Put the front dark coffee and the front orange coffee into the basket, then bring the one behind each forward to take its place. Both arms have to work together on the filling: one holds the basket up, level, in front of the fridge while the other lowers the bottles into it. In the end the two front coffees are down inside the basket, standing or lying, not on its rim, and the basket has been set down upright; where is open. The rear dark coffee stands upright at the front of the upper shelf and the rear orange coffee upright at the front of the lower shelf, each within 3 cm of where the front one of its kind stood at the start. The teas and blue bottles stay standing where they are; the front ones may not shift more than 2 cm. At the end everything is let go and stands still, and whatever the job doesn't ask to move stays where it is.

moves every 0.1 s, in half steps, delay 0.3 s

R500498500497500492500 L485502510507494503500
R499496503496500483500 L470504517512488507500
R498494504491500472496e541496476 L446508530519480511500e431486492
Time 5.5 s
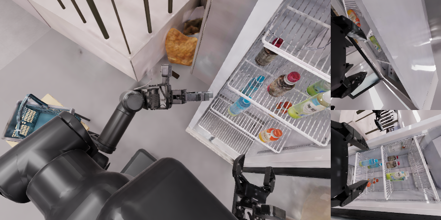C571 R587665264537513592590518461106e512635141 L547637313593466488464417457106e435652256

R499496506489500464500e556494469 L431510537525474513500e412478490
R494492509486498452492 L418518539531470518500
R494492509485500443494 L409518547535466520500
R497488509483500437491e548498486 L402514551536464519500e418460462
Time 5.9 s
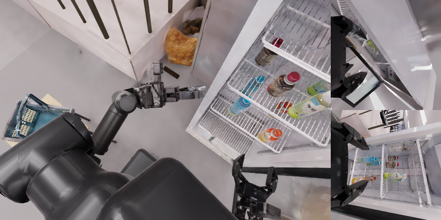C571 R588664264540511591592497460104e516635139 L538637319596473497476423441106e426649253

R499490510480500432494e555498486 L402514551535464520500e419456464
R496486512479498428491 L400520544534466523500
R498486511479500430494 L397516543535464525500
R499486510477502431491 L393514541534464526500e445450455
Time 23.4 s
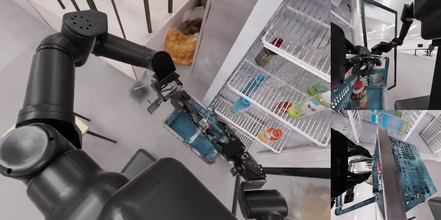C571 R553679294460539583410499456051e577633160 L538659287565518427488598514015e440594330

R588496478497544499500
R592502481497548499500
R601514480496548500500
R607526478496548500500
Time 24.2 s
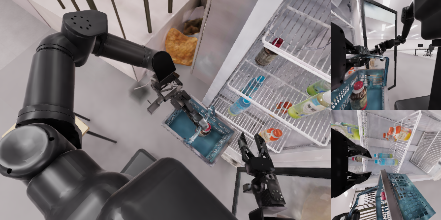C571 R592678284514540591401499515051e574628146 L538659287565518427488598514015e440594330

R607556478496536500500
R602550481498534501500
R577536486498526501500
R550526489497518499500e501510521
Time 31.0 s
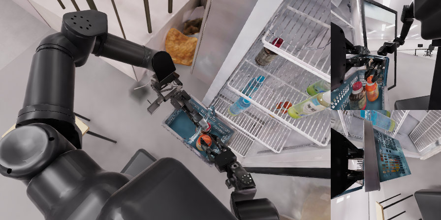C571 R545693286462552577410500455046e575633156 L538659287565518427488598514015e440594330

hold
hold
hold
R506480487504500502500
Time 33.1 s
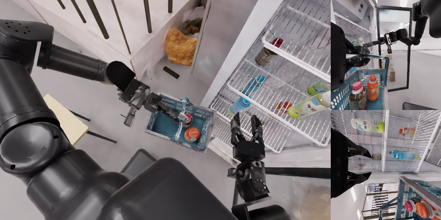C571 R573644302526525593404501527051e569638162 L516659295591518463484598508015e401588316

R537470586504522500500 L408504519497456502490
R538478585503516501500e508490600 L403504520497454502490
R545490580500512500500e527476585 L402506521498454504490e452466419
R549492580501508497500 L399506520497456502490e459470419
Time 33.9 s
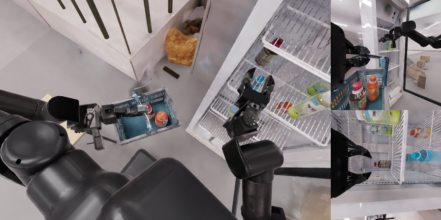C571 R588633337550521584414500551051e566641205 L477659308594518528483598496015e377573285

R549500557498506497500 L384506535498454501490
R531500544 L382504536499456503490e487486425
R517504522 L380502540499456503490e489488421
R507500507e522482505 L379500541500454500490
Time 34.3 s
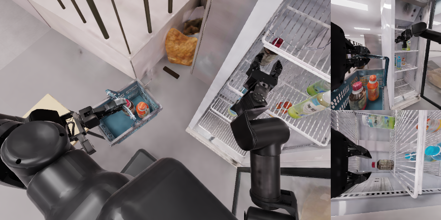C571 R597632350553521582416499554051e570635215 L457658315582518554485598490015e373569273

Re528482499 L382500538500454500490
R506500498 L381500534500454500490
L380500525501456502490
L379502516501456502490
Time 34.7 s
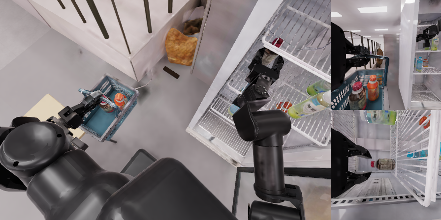C571 R599633354553521582416500554051e572632219 L429659325556519581489598484015e372567258

Re519486500 L381502503500454500490
Re522484500 L381500496502454499490e510508431
R504498500 L382502484502456499490e514510429
L383502474500454500490
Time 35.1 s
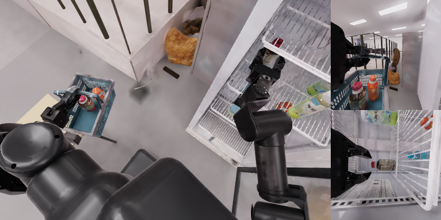C571 R599633354553521582416499554051e574630219 L404659329526519595495598482015e373567247

L387504461500454500490
L390502455500456500490
Re522482500 L388504449500456500490
Re522482500 L386504445500454500490
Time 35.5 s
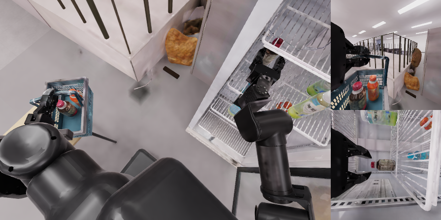C571 R599633354553521582416500554051e576629219 L379659325493518598502598482015e375569234

L395502449500458500490
L404500455500462500490
L431512471503474501490
L456526483501484502490
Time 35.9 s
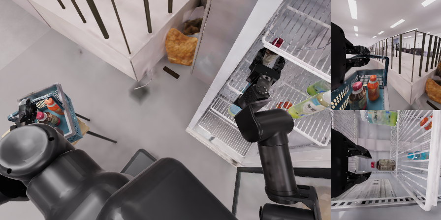C571 R600633354553520582416501554051e578627219 L356661314462519591509598483015e379571224

Re514486500 L481538493500492500490e491532515
Re517484501 L495544496e488532522
L502528499
L501508497
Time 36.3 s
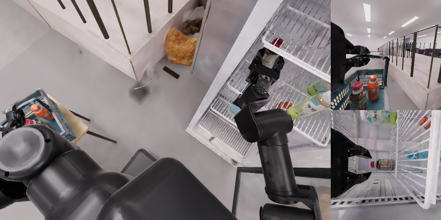C571 R599633354553521582416499554051e578627219 L345665310449518584511598485015e380576221

hold
hold
hold
hold
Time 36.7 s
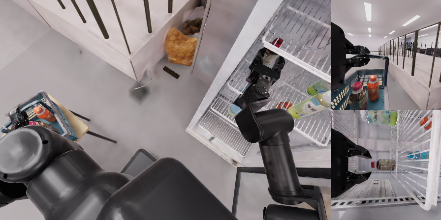C571 R599633354553521582416500554051e580625219 L346669310450519584511598485015e379579223

hold
hold
R511500517 L502504499
R521500532 L502508499501502502490
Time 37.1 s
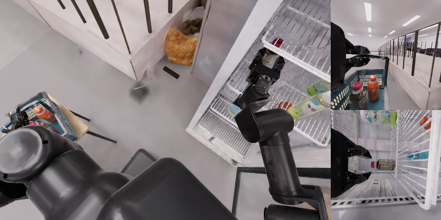C571 R599633354553521582416500554051e580625220 L346668310450519584511598485015e379579224

R528496544 L502512499
R532496546 L501512502501502502490
R531498544 L502512503
R529498541e496464538 L503512501503502501490
R525498534e500464533 L503508501
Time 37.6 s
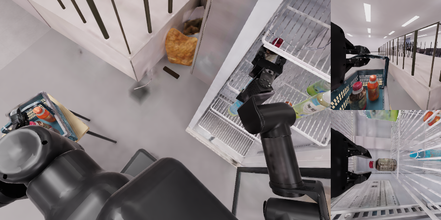C571 R605633362553521582416500554051e579621225 L346670309450517585510598485015e379580224

R521498532 L501504502e494500513
R508500519 Le494498513
R502500506
hold
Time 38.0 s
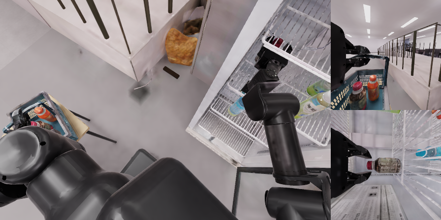C571 R610633369553521582416500554051e578616231 L346671310451516586509599487015e379582224

hold
hold
hold
hold
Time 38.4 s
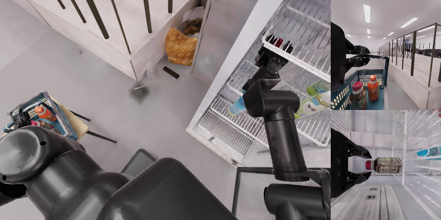C571 R610633370553521582416500555051e577615233 L346671310451516586509599487015e378582226

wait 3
R500500500500500500460 L500500500500500500540
R500500500500500500460 L500500500500500500540
R500500500500500500460 L500500500500500500539
R500500500500500500465 L500500500498500501521
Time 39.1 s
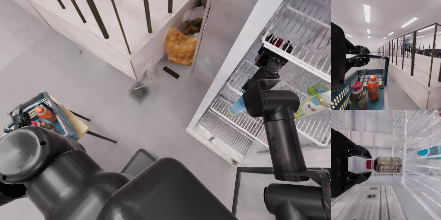C571 R610633370553521582416500554042e577615233 L346671310451516586509599487019e378582226

R500500500500500500465 L500502500498500501508
R500500500500500500465
hold
hold
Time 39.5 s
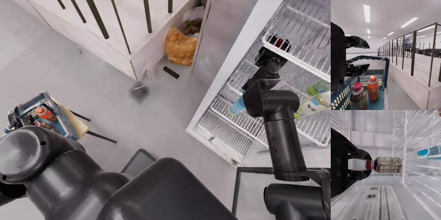C571 R610633370553521582416500554036e577615233 L346671310451516586509599486058e378582225

hold
R500482496 L511494483
R499462491 L519488466
R505462468 L526482448
R509478444 L530480440
R515498421 L532480436
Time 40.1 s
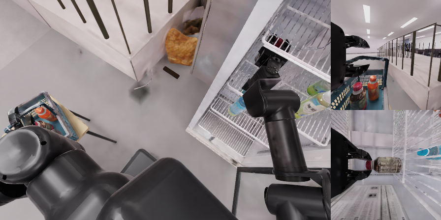C571 R610630369553521582416501554036e579615230 L348670307451516586509599487058e379580224

R513502410e552512414 L532478436
R517500408e548506412 L527482449
R513500413 L520488461e504480495
R509504418 L510494479e498490504
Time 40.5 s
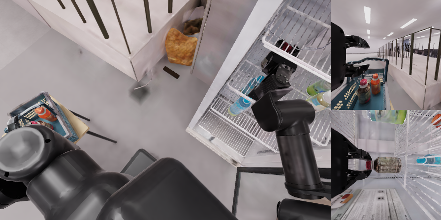C571 R613627355554521582416500555036e587617219 L355665295451516586508599487058e381574219

R517502420 L502500492
R511510443
R506516465
R499524484
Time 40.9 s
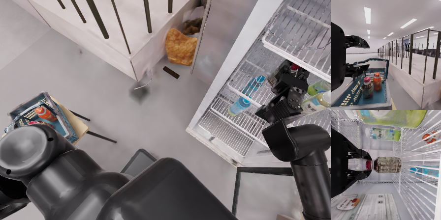C571 R616628339553521582416500554036e593618204 L357664291451516586509599486058e382571218

R500528493
R499520498
R499512498
hold
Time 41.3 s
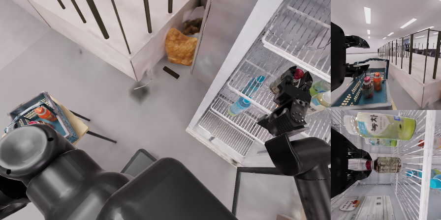C571 R618631333553520582416500554036e595619197 L357664290451516586508599486058e382571218

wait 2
R499502498500500500521
R500502500500500500521
R500500500500500500518
R500500500500500500508
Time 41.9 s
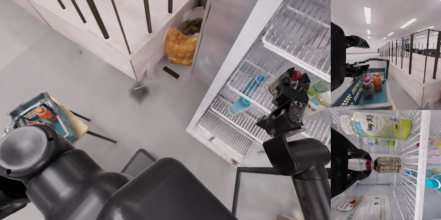C571 R618632333553520582416500554036e594619196 L357664290451516586508599486058e382571218

hold
hold
hold
hold
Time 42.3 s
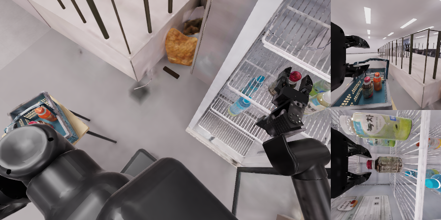C571 R618632333553520582416500554055e595620195 L357664290451516586509599486058e382571218

R486498478
R472496456
R459496436501500502500
R451494424
R453516421505504511500
R459536419508508519500
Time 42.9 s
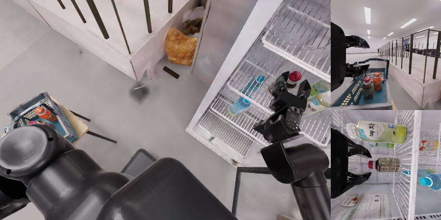C571 R613632325554520582416500555056e595620189 L357664290451516586509599486058e382571218

R478576421512514530495
R494598428519520540495
R501618428517522544494
R504618426517522544500
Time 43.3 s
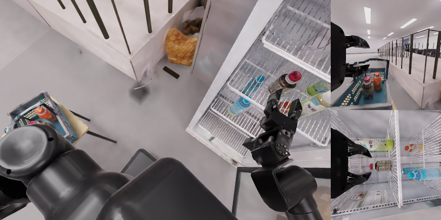C571 R606638309556522580421485560055e592623176 L357664290451516586509599486058e382571218

R506618429520524546494e430546448
R508620431522526548500e426546455
R516614440524526551500
R524602453527526549500
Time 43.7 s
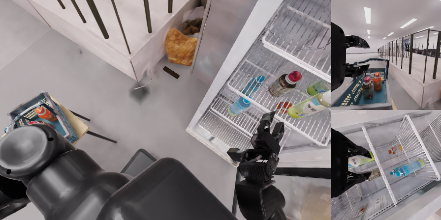C571 R606661295560529575441452565048e581632165 L357664290451516586509599486058e382571218

R531582470530528547500
R532574479532528549500
R535564484530526547500
R535562484529524545500
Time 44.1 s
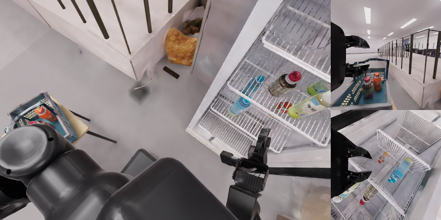C571 R609682286561536571477423559046e568639160 L357664290451516586509599486058e382571218

R540554496527522538500
R543548508521518532500
R564536544514512522500
R589522578509508511500
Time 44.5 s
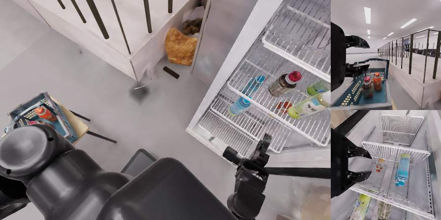C571 R616695284559541569515410541046e561644164 L357664290451516586509599486058e382571218

R597508594505506504500
R595506596
R589504593
R581504588
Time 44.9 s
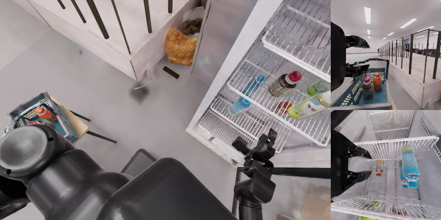C571 R630702297559543569528410533046e563645179 L357664290451516586509599486058e382571218

R561502565
R544500543
R522502519
R507498507
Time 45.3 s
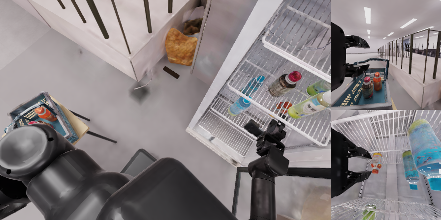C571 R645703315559542569528409532046e569641201 L357664290451516586509599486058e382571218

hold
hold
hold
R511498514496500505500
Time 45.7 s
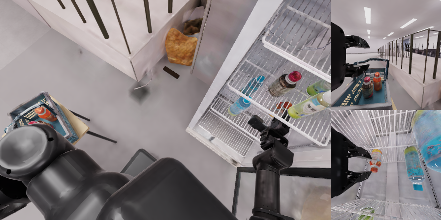C571 R647703317559543568528410533046e571637209 L357664290451516586509599486058e382571218

R521498525491500508500
R526492529490500507500
R525494527489500509500
R521500522493500507500
R521500517
R512504507
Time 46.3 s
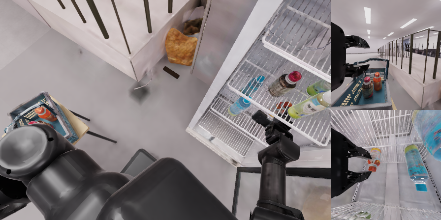C571 R651704322556552565534414539046e573632217 L357664290451516586509599486058e382571218

R506502498
hold
hold
hold
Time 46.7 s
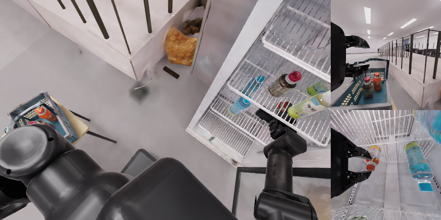C571 R654704324555553564534415540046e574626225 L357664290451516586509599486058e382571218

R500502500498500501500
R500506500
R500506500497500502500
R500506500
R500504500
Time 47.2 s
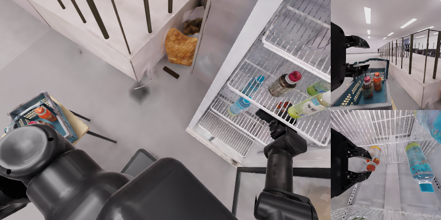C571 R654704324555553564535415540046e574625226 L357664290451516586509599486058e382571218

R500506500
R502506499
R501504497
R500508496
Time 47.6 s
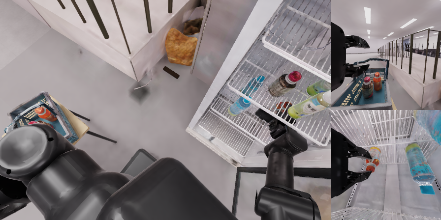C571 R653706324555554564535416541045e574623229 L357664290451516586509599486058e382571218

R498508497
R498510494
R498512494
R498512494
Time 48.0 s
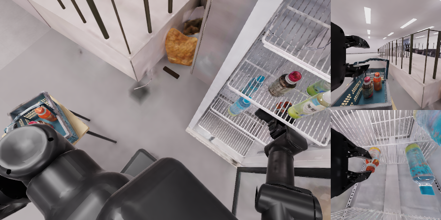C571 R653706324555554564535416541045e573621230 L357664290451516586509599486058e382571218

R500500500500500500500
hold
hold
hold
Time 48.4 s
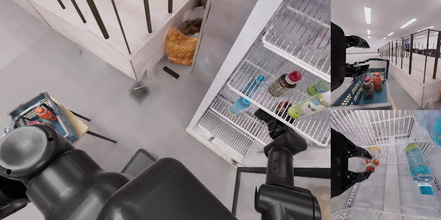C571 R653706324555554564535416541046e573622230 L357664290451516586509599486058e382571218

R499506498
R498508497
R496508493
R495510492
R490510485500500500500e506548439
R485510481502500499500e505554427
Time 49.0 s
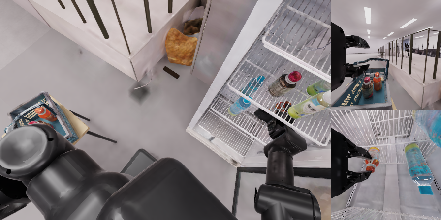C571 R653706325555553564535415540046e573623228 L357664290451516586509599486058e382571218

R480510484506498494500
R482512488507500493500
R490514485507500493500
R491514487507500493500
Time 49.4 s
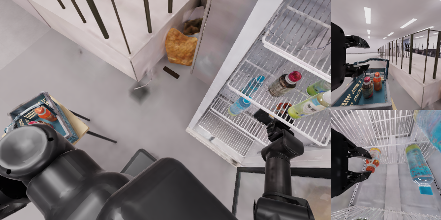C571 R651706323556550566533413538046e574629221 L357664290451516586509599486058e382571218

R494514487509500492500
R492514488509500492500
R493514490507500493500
R495514489507500493500
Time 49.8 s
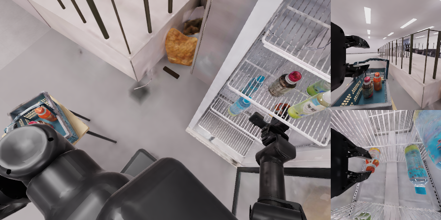C571 R650706321559540570526408531046e572632219 L357664290451516586509599486058e382571218

R497512488505502497500
R497510488502502499500
R495510489502500499500
R495508489502500496500
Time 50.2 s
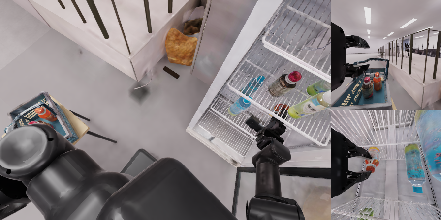C571 R649706320561532572521405524046e570632221 L357664290451516586509599486058e382571218

R495508489
R492508491
R493508490
R493508490
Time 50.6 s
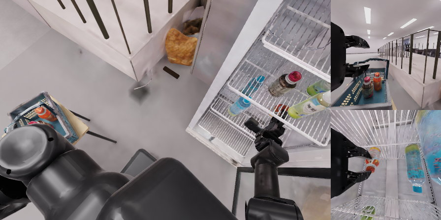C571 R648706319562529573519404522046e570633220 L357664290451516586509599486058e382571218

R493508490e510508475
R492508488e511506476
R488508493
R490508495
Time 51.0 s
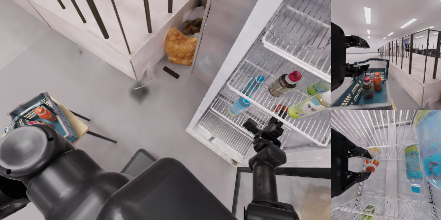C571 R647707318563529572520404521046e570635216 L357664290451516586509599486058e382571218

R496506493
hold
hold
hold
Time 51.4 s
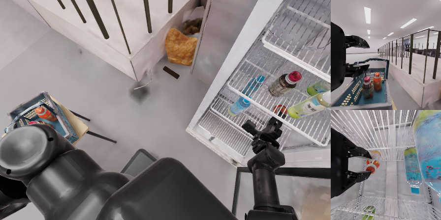C571 R646708316562530573519405523046e571636213 L357664290451516586509599486058e382571218

hold
hold
R498504497503500498500
R494508494505500497500
R492512491507500496500
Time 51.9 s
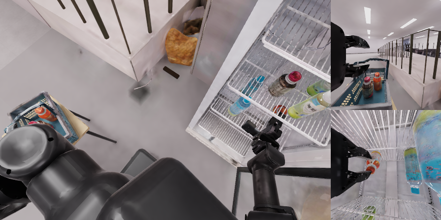C571 R646708316562530573519405523046e570636213 L357664290451516586509599486058e382571218

R492508491509500492500
R493510490506502494500
R495508489
R498502494e502504489
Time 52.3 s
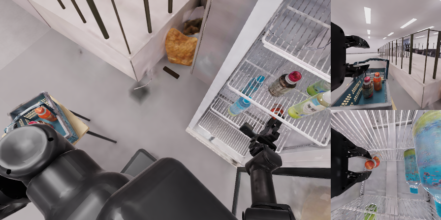C571 R644710314563523574515403517046e569636215 L357664290451516586509599486058e382571218

hold
R498498504
R499498503
hold
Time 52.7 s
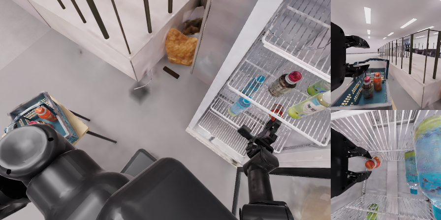C571 R643711313564522574514402517046e567636217 L357664290451516586509599486058e382571218

hold
hold
hold
hold
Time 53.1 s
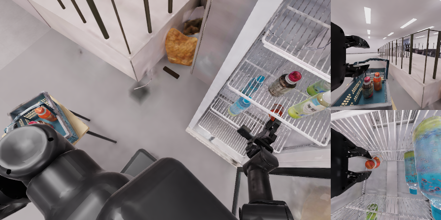C571 R643711313564522574514402517046e567636218 L357664290451516586509599486058e382571218

hold
R503498505495500503505
R507496507490500507505
R507496510484500515505
R504502509476500522500
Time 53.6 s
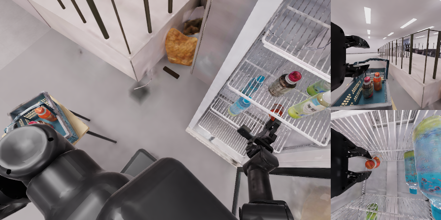C571 R644711314564524573516403518046e568636216 L357664290451516586509599486058e382571218

R505494511476500522500
R505496511476500522500
R507494510482500516500
R507492507486500511500
